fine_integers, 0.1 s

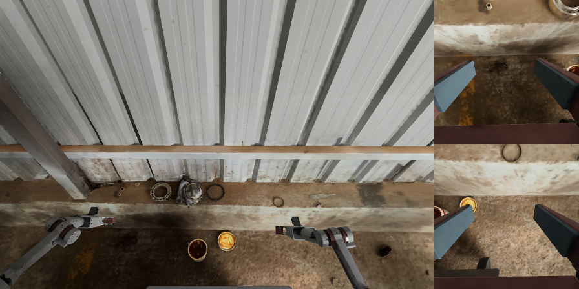R 489 -307 122, 46 0 -89, -1 -100 0, 78. L 532 521 121, 46 1 -89, -1 -100 -1, 78. Base. Camera 113 -1 1039, 70 1 -71, 0 -100 -1
48862,-30659,12163,30538,-121,7356,7820,53175,52072,12051,-30451,227,-7346,7820,0,0,0

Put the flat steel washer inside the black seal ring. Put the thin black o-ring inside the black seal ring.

48863,-30657,12164,30541,-143,7369,7820,53191,52089,12065,-30436,228,-7359,7820,962,18,-7
